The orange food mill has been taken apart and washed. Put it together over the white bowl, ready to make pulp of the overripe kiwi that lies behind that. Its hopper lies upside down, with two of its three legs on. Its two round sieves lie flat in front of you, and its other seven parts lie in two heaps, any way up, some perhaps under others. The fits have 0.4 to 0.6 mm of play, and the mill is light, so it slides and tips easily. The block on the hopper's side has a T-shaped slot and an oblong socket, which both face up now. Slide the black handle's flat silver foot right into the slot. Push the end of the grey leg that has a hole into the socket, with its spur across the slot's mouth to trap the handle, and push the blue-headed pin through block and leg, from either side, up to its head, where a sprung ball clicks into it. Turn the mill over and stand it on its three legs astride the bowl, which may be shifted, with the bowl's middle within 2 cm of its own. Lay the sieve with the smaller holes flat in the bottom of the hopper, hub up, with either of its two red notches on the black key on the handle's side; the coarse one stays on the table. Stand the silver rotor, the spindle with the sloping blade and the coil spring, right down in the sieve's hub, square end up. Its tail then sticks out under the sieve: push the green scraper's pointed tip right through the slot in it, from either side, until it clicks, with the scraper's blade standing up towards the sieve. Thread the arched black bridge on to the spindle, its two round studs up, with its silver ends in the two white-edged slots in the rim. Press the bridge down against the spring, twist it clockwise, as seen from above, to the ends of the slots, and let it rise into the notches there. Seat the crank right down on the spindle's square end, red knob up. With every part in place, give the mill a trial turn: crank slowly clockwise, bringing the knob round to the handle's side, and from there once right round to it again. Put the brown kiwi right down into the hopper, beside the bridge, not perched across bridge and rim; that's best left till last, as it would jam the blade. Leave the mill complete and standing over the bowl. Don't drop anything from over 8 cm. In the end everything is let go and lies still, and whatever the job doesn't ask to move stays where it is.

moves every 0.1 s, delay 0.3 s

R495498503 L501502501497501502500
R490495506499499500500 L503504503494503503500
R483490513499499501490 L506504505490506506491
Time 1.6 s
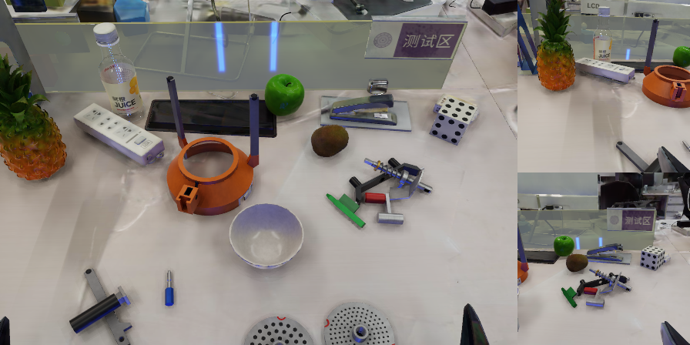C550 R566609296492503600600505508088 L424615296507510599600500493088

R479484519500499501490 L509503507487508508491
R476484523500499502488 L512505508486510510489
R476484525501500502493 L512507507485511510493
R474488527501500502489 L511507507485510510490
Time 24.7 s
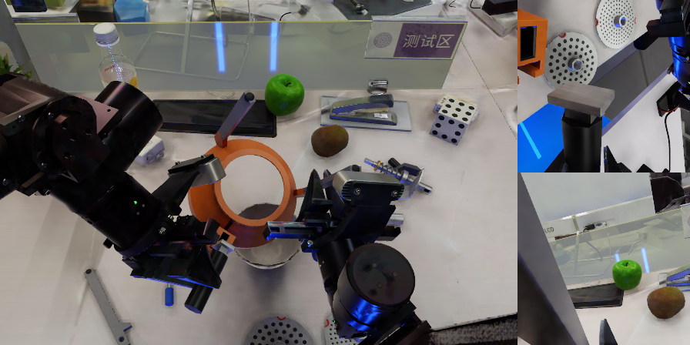C550 R522611342484495599594531516014 L490612302557580481572440464019

L493513507506503499490
L492513508507504499490
L494509506506503500490
L496505505504501500490
L499503503
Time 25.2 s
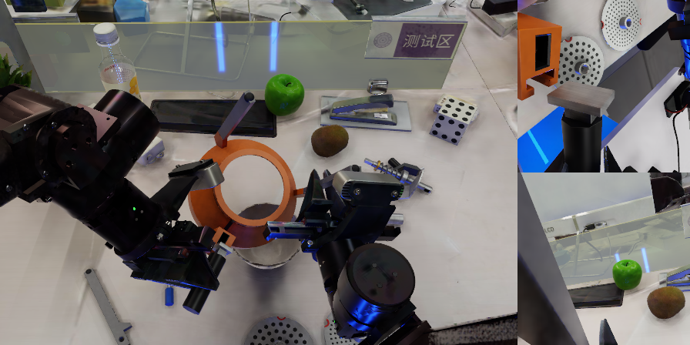C550 R522611342484495599594531516014 L489615304558580483570441460019

L501503502
L503502501
L503503502
L497505503501506499490
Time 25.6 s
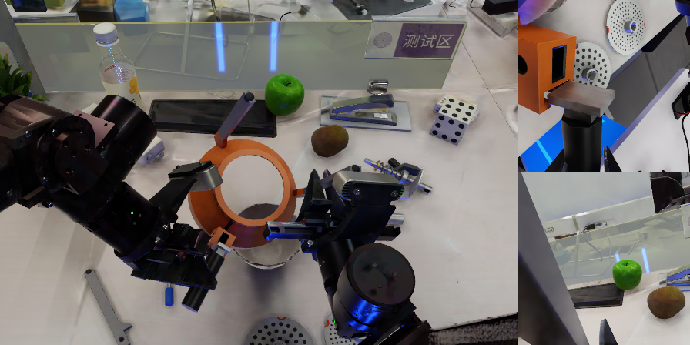C550 R522611342484495599594531516014 L488617305558580485568441456019

L492506505502510496490
L491505503501511496490
L492506502505504494490
L495509501508499491490
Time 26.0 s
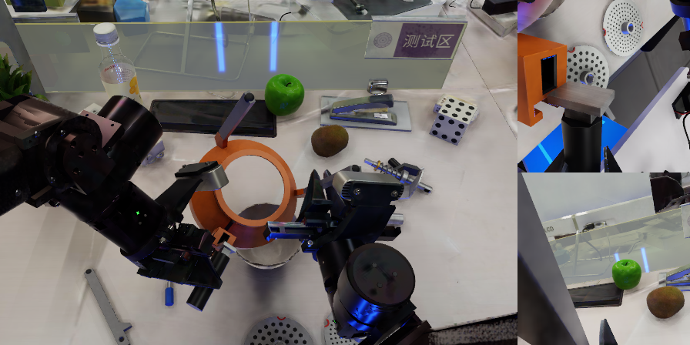C550 R522611342484495599594530516014 L489618306560578483565440453019

R500498501 L496507503507497494490
R500498501 L498504505506495497490
R500498500 L497504504504493498490
R500498500 L495503504500498502490
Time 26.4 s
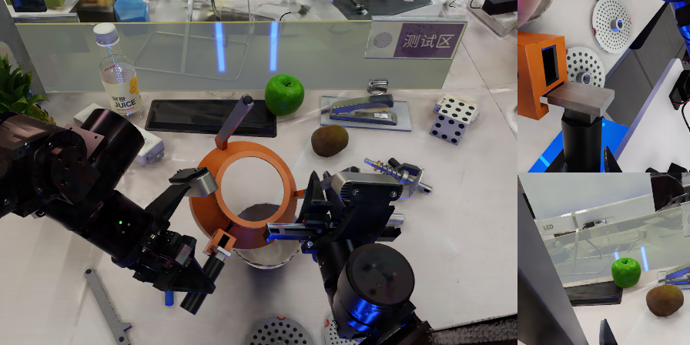C550 R522612342484496599594530516014 L488620305567572483555436446019

R499498501 L493502505495503507490
L492503503496503507490
R497500499 L492505501498501505490
R498501499 L494505501500500504490
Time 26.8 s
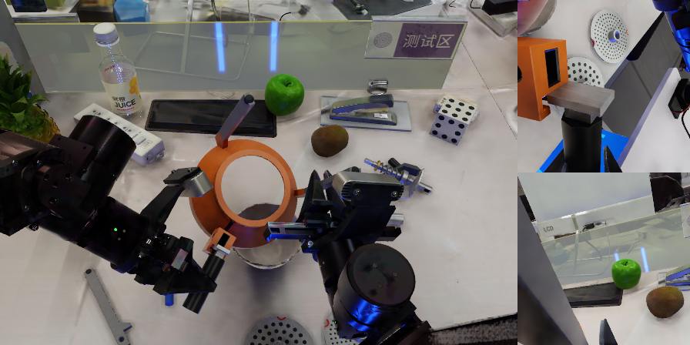C550 R522611342485495599594530516014 L488619306570570486554436446019

L495505502500499504490
L495506502500499503490
L495506502500499503490
L495505502500499503490
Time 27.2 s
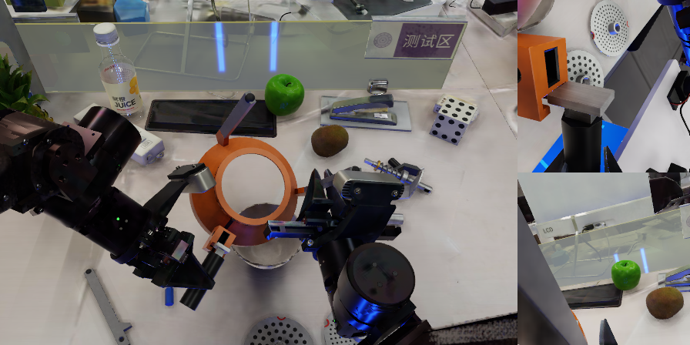C550 R522611342485495599594530516014 L488619306568572482554435446019

L496504501
L497503501
L498502501
L498502500
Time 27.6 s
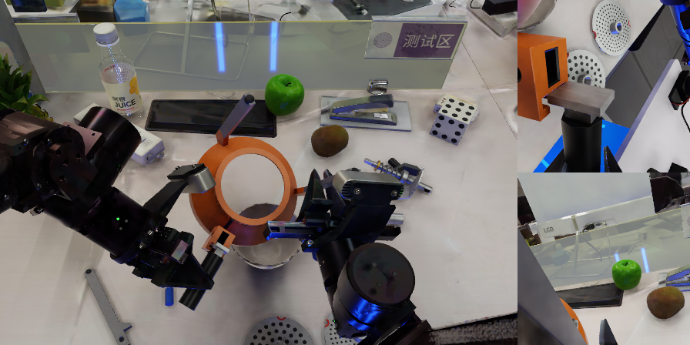C550 R522611342484495599594530516014 L487619307567572482554436446019

hold
hold
hold
hold
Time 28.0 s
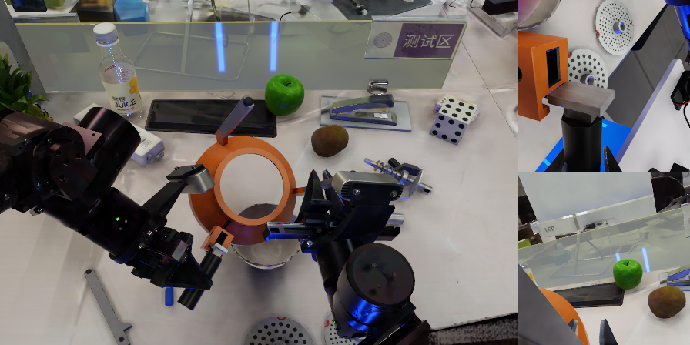C550 R521611342484495599594530517014 L487620307566573482555436446019

L502497498
L504494496
L505489493498498503490
L506485492497495506490
L507482491496493507490
L508480490495492507490
L508484492496495502490
L506489494
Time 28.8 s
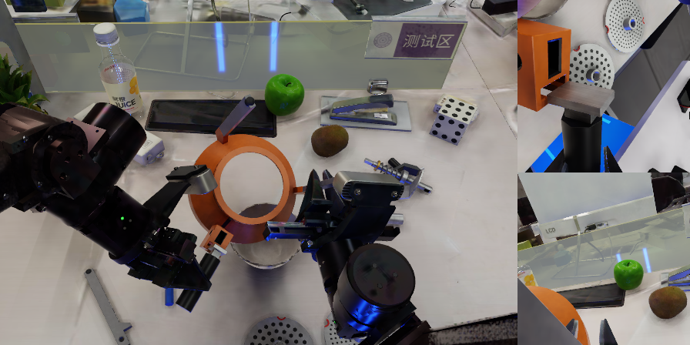C550 R521611342484494599593532517014 L486619306560579484564441450019

L506492497499501497490
L506492497500501496490
L507492497500502496490
L507493497500502496490
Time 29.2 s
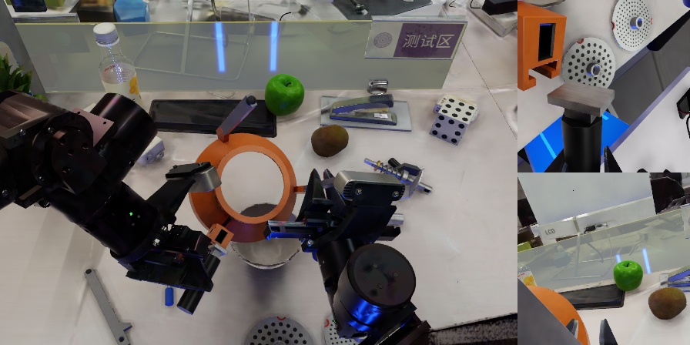C550 R522611342484494599593532517014 L487616304555582485571445457019

L506493497500501496490
L504495498500501497490
L503496499
L502499499
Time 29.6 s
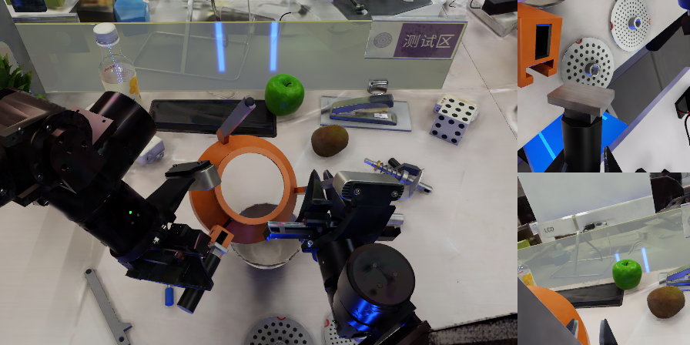C550 R522611342484495599594531516014 L487616304556582485571444457019

hold
hold
hold
L498504504503501501490
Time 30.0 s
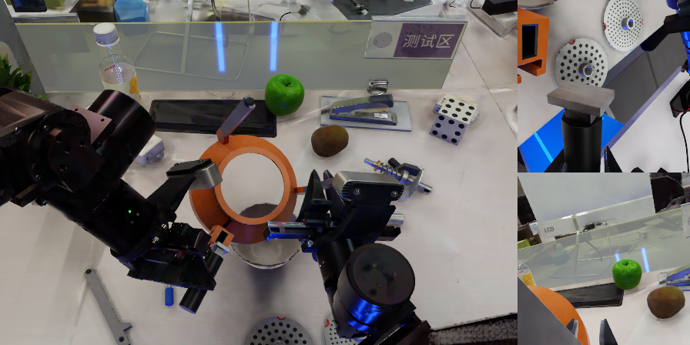C550 R522611342484495599594531516014 L488615304557581485569443457019

L495507507506501502490
L495508506506501502490
L495508506506501503490
L495508506506502503490
L495509506506502503490
L495507505504501503490
